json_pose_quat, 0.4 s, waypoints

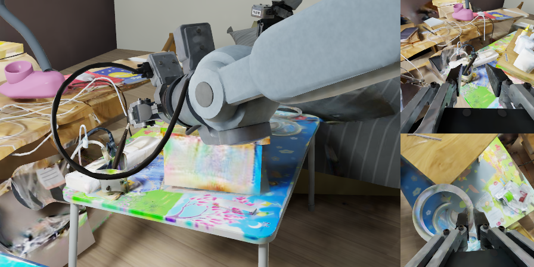R 491 -274 153, 27 31 -91, 84 -53 7, 10. L 598 207 182, 67 -62 -41, -68 -73 0, 38. Camera 296 880 457, 27 -88 -38, -96 -29 1
{"right": {"position": [0.491, -0.274, 0.153], "rotation": [0.071, -0.853, -0.477, -0.200], "gripper": 0.010}, "left": {"position": [0.598, 0.207, 0.182], "rotation": [0.199, 0.783, -0.306, 0.504], "gripper": 0.038}}

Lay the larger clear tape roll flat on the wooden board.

{"right": {"position": [0.540, -0.189, 0.143], "rotation": [0.105, -0.854, -0.475, -0.186], "gripper": 0.000}}
